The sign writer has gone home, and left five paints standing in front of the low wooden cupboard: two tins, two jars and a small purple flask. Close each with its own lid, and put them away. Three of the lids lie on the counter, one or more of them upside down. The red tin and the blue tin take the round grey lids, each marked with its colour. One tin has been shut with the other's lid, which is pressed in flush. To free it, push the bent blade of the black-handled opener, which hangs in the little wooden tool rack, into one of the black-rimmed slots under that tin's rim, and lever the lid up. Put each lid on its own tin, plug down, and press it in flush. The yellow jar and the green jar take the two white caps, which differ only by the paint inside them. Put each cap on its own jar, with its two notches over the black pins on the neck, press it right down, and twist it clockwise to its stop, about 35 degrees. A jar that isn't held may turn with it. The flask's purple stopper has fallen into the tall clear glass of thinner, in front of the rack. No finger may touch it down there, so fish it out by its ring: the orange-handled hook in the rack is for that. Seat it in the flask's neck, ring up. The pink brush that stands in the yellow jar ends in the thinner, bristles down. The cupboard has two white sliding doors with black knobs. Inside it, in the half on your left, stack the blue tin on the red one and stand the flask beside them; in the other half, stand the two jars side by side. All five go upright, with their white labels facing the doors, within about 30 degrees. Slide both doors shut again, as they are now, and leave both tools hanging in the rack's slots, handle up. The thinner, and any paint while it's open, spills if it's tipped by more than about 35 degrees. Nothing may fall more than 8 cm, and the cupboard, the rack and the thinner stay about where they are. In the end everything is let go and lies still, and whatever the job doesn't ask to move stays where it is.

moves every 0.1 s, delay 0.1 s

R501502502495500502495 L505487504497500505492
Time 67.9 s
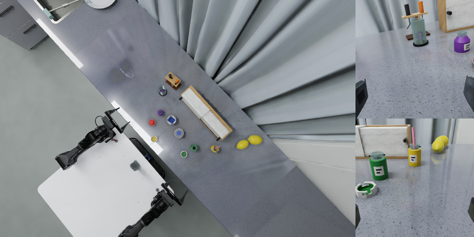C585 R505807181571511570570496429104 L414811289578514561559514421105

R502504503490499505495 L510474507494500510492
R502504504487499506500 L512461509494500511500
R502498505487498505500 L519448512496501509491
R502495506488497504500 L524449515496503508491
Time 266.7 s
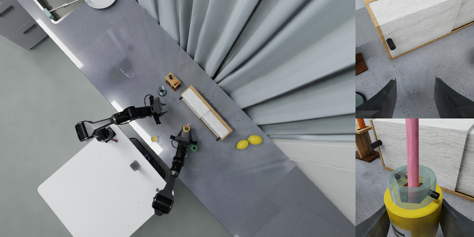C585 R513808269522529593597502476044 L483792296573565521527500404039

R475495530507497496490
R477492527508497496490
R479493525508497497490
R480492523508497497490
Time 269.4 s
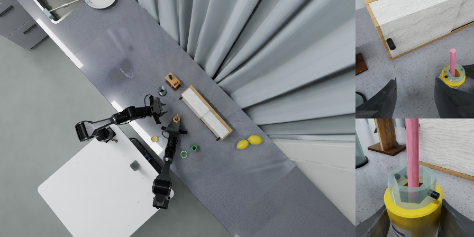C585 R498820284519523595598500481044 L483792296573565521527500404039

R500500500500500500523 L510502489494502499500
R500500500500500500523 L521505478489504499500
R500500500500500500518 L521505477489504499500
R500494500 L523505472486505499500
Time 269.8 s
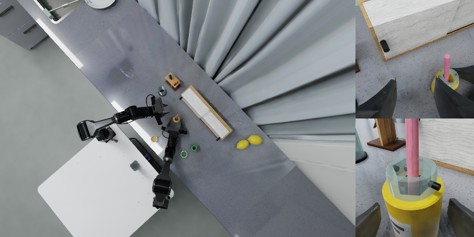C585 R498822284519525595598500481064 L486793294574565516527493404039

R500492500 L524504467484506499500
R499485487 L516502475488505499500
R498478474501500500500 L506500484494504499500
R497472465 L499498492498502500500
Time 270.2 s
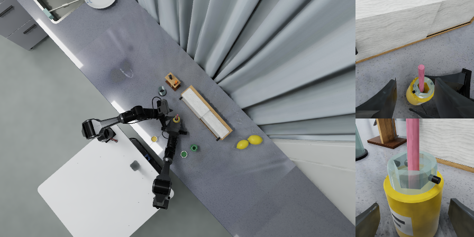C585 R498822282518526595598500481065 L493795288575566504524479405039

R498477476 L498497494
R509475485499502501500 L498498494
R521472491497505502500 L498497494
R527468492496506503500 L498497495
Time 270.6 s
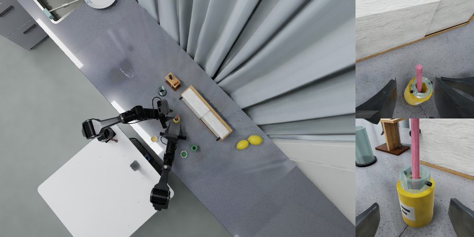C585 R497813274518526595598501481065 L493795287575566504524478405039

R534469494495508503491 L498497495
R539474494494509503491 L498497495
R541479494492510503495 L499497496
R544487492492511503493 L499497497
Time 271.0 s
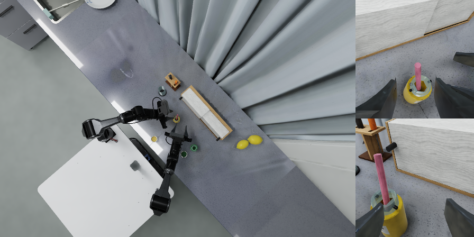C585 R507804272525533591596503473057 L493796287574567503523478405039

R545493490491511504494 L499497498
R546498489491511504500 L499498499
R546501486492512504494
R545503484492512504494
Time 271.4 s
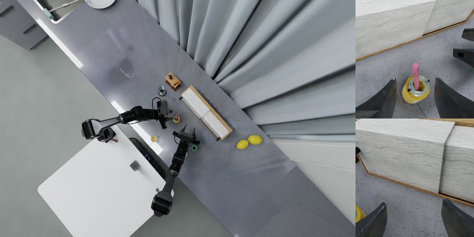C585 R521802269534542584592503461049 L493795286575566503523478405039

R544507483492512504500
R543510481491512505494
R543511478491513505494
R541510477492513505500
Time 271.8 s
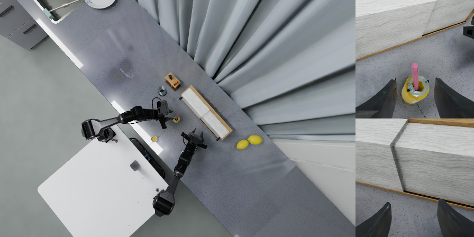C585 R535802263543550575586503449041 L493794286575566503523478405039

R540508474493514505495
R538507473493513504495
R534506474493512504500
R527506479494509503500
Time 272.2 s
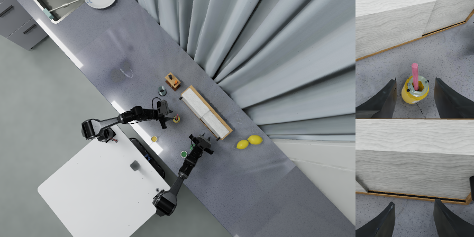C585 R547804255551557565577503437035 L493794286575566503523478405039

R522505482494508502495
R518504484495507502495
R516503485496506502500
R515503486496506502500
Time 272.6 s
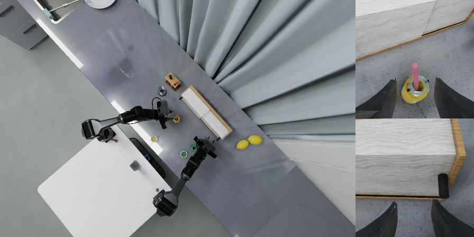C585 R553804250554560558572502431031 L493795286575566503523478405039

R513503487496505501500
R511503489497504501500
R511503489497504501500
R510502490496504501500
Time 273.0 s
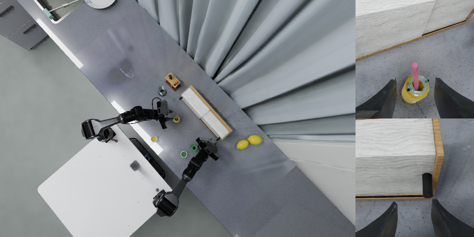C585 R556804247556562555569502428031 L493795286575566503523478405039

R510502490496504502500
R509502491497503501500
R507503493497502501500
R505504495498502501500
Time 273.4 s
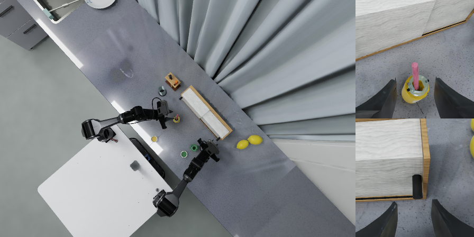C585 R558803245557563553567502426031 L493795286575566503523478405039

R504504496
R504504496
R503504497
R503504497
R502503498
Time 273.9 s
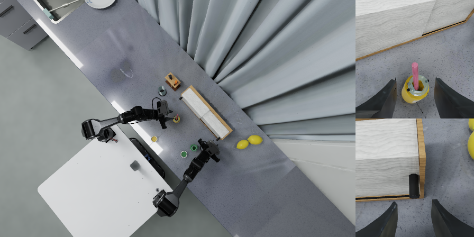C585 R558804245557563552566501425031 L493795286575566503523478405039

R502501499
hold
hold
hold
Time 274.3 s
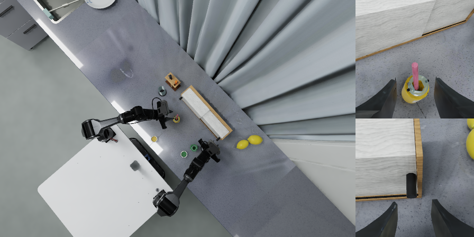C585 R559804244557564551566501425031 L493795286575566503523478405039

hold
L512509501498501505500
L523519503497502510500
L522520503497502510500
L519520502498500507500
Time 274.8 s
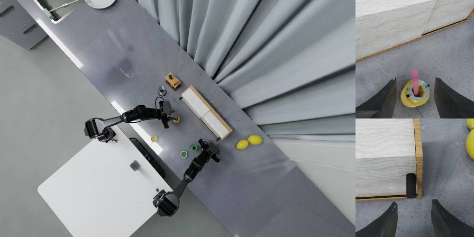C585 R559804244557564551566501425031 L497797287572570500522477405039

L518516501500500502500
L513509498500500501500
L507504496500501501500
L503499497
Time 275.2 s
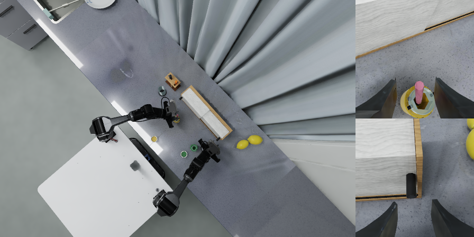C585 R559804244557564551566501425031 L501803287568573499523477406039

L502497498
L502498499
L501498499
L501499499
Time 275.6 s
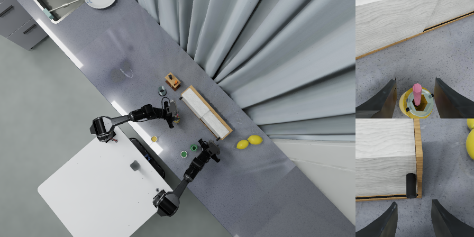C585 R559804244557564551566501425031 L501803286568573499523477405039

L501499498
hold
hold
hold
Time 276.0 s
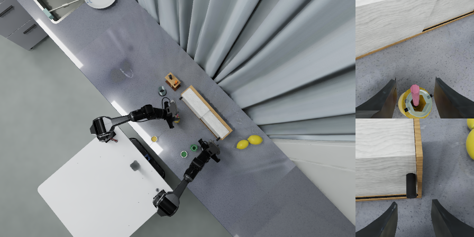C585 R559804244557564551566501425031 L502803286568573498522477405039

hold
L500500500500500500495
L500500500500500500495
L500500500500500500490
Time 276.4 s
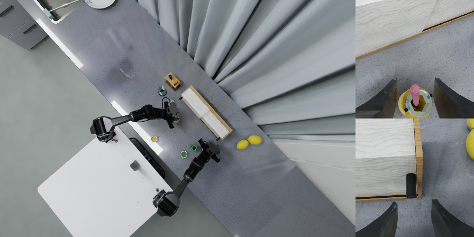C585 R559804244557564551566501425031 L502803286568573498523477405037

L500500500500500500490
L500500500500500500490
L500500500500500500490
L500500500500500500490
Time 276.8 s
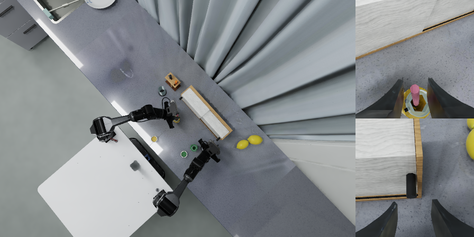C585 R559804244557564551566501425031 L502803286568573498523477405022

L500500500500500500490
L500500500500500500492
L500500500500500500494
L500500500500500500495
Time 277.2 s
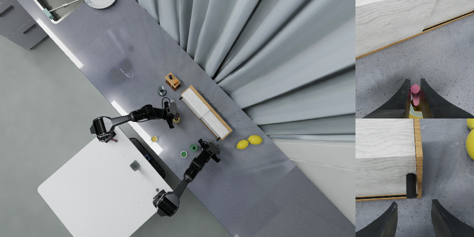C585 R559804244557564551566501425031 L502803286568573498523477405009

L500500500500500500495
L500500500500500500495
L500481507499500501505
L499463514
L499448518
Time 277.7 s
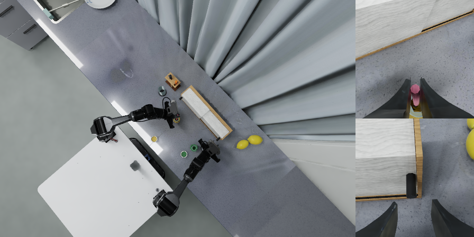C585 R559804244557564551566501425031 L502800286567574497522477405008

L498442520
L499462513
L500482505500499500500
L493495515502499499500
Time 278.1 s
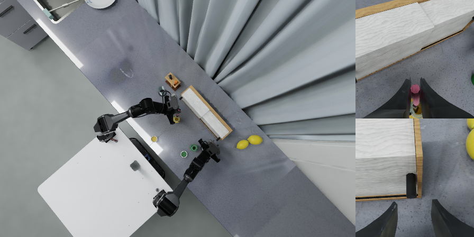C585 R559804244557564551566501425031 L503783291568573498522477405008

L486498528504500497500
L483497533505500497500
L480492536506500495500
L479489536506499494500
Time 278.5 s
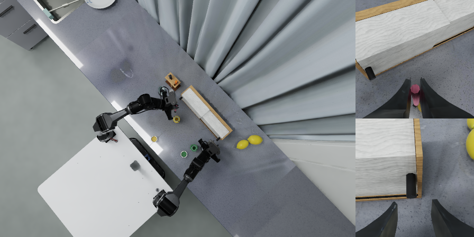C585 R559804244557564551566501425031 L500785299567574501522480405008

L481489531506499494500
L479490531506499494500
L477491532506499495500
L479492529506499495500
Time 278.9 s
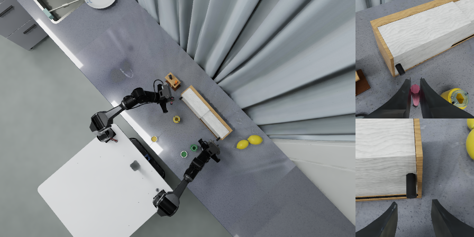C585 R559804244557564551566501425031 L493784310570571506523486404008

L477492530507498495500
L477493528507498495500
L478493526506498495500
L485493518504499496500
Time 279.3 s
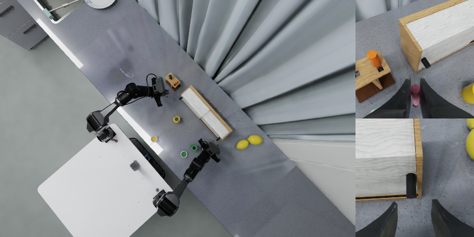C585 R559804244557564551566501425031 L485783320571569512524493403008

L488494514503499496500
L489495512503499497500
L489496512502498497500
L490496511502498497500
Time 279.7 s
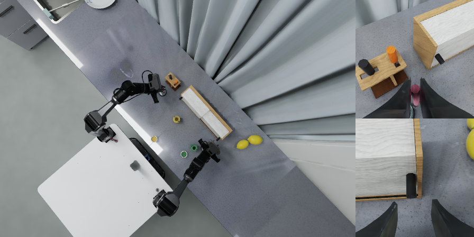C585 R559804244557564551566501425031 L481783325572568516524497403008

L492496509502499497500
L493496508501499497500
L494496507501499497500
L494496507501498497500
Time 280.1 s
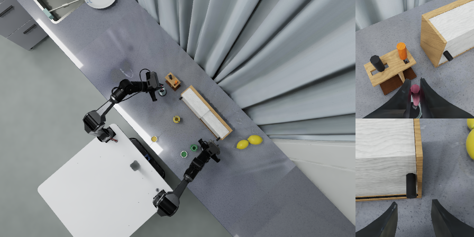C585 R559804244557564551566501425031 L478783328572567518525499403008

L494496507501498497500
L495496505500499497500
L497496503500499497500
L499496501500500497500
